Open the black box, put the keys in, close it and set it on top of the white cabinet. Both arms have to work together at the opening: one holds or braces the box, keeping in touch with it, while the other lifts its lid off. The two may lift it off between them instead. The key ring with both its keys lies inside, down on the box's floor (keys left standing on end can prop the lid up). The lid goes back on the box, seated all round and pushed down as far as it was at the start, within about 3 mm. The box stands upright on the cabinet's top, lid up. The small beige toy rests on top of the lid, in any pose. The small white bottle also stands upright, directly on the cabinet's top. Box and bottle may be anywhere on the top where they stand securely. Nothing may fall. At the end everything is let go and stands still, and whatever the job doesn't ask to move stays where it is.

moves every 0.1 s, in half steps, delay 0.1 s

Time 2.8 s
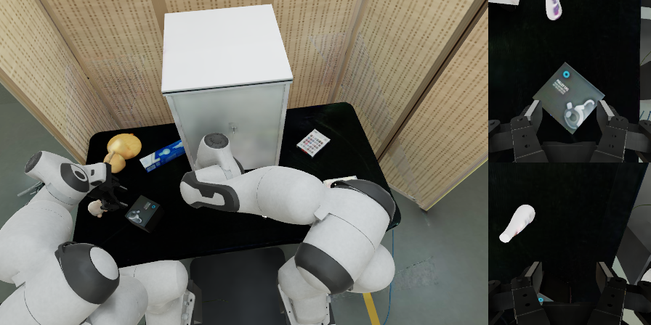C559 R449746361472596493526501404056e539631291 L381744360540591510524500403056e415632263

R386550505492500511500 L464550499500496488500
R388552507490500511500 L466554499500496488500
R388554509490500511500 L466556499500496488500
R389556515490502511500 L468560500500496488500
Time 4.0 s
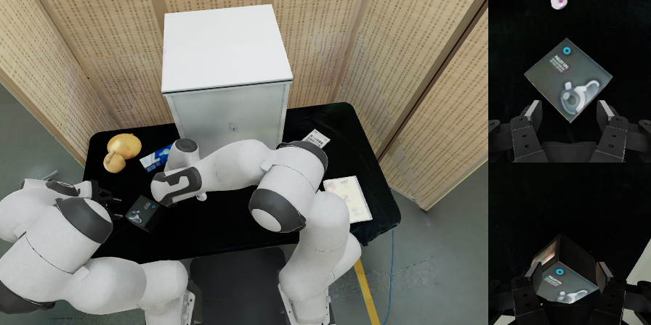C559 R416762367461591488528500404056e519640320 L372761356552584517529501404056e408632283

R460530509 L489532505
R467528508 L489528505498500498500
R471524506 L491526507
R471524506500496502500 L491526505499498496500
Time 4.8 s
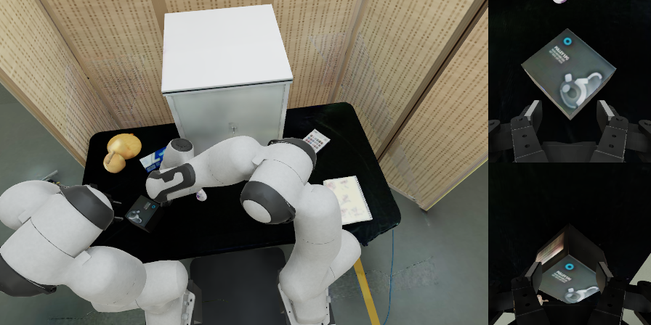C559 R409765369459590487528499404056e514644325 L370766356553583518531500405056e407632290

R481524506 L494520503
R485520504 L496516503
R488518502 L495514505
R488516502 L495512505
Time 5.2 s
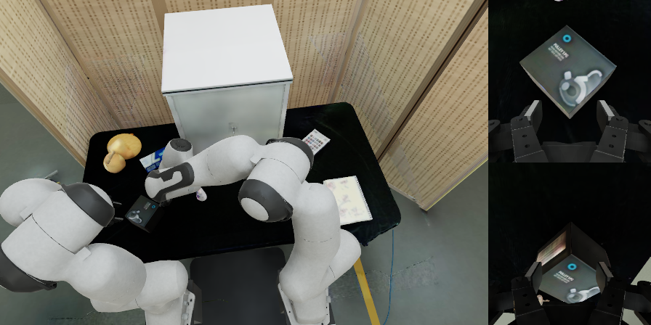C559 R409766370459590486528498404056e514645326 L370767356553583517531500405056e407632291

R488516502 L495512505
R490516503 L497514504
R490516503 L497514504
R490518503 L497514504
R490518503 L497514504
R490518503 L497514504
R490518503 L497514504
R490518503 L498514502
R492516503 L498510502
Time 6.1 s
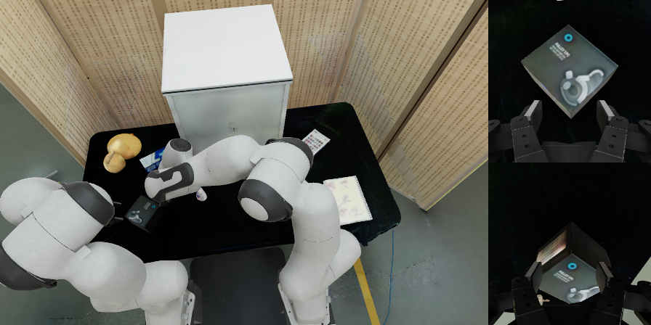C559 R408767369459590486529499404056e513645326 L369768356553583517531500405056e406633293

R494512503 L500504502
R497506504
R499502504 L502496502
R501498504 L502496500
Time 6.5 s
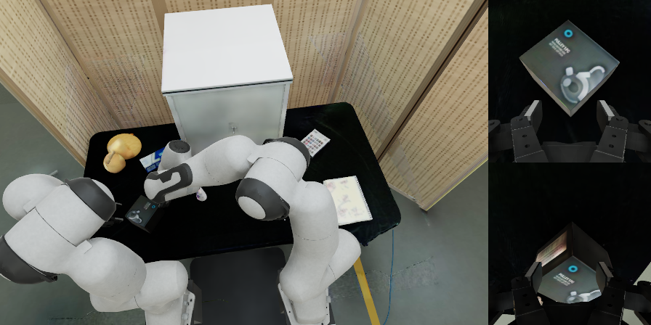C559 R407768370459590486530499404056e512646327 L369769356553583516530499405056e406633294

L504496501
L502498500
hold
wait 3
R492514497502498502500 L504514503503500496500
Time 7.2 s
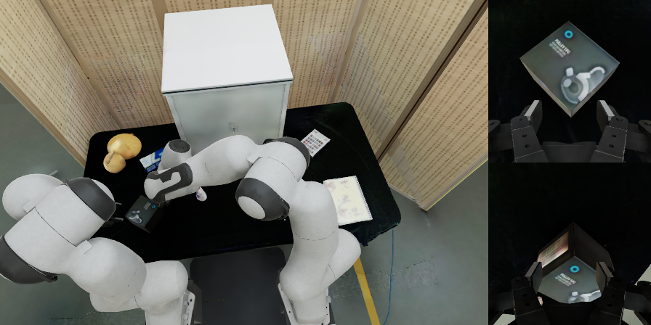C559 R407768370459590486530499405056e512647328 L369768356554583517531499405056e406633295

R483530494 L503530504
R477548491 L503552504
R476564487 L504568501498504502500
R475568489500500502500 L502574500496504503500
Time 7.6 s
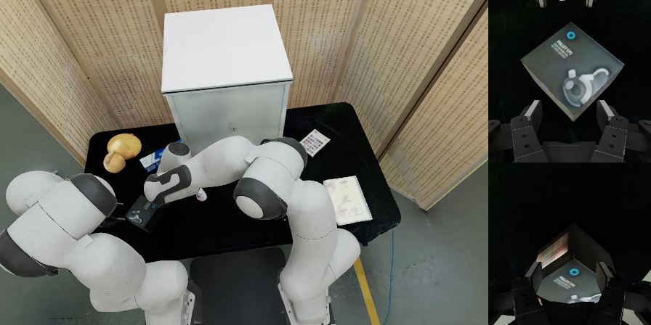C559 R405774368459590487531501405056e509649330 L370774357556581519531501405056e405635301

R477568491 L502574500496504503500
R478550497500502502500 L510558501496502503500
R476532499500504500500 L516540500497502506500
R480514501 L518520502
